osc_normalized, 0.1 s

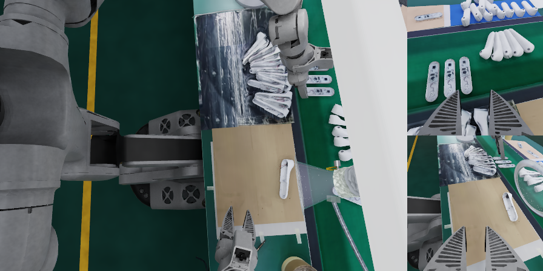R 230 -238 132, 23 57 -79, 96 -28 7, 42. L 525 177 77, 48 -11 -87, -21 -98 1, 62. Base. Camera 130 -137 845, 1 20 -98, 100 -7 0

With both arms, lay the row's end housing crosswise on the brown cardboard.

[-0.011, 0.095, -0.044, -0.031, 0.023, 0.092, 0.29, -0.079, -0.027, -0.002, -0.002, -0.018, -0.057, -0.07, 0.000, 0.000, 0.000]
